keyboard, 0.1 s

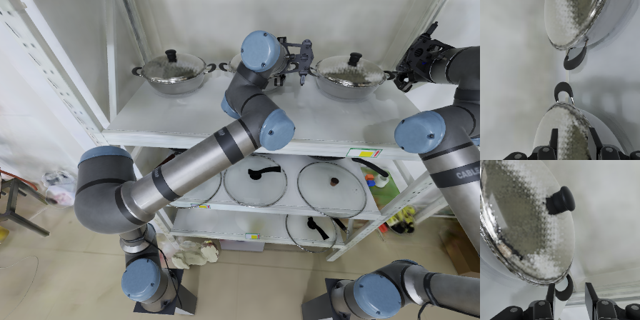R 507 270 630, 9 40 91, 38 -86 34, 32. L 153 286 690, 37 43 82, -1 89 -46, 32. Camera 1239, 0 75 66, 100 0 0

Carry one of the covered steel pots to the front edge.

R> d9 f6 w5 k1 q2 l6 x1 L> d12 f4 w2 i3 e3 j6
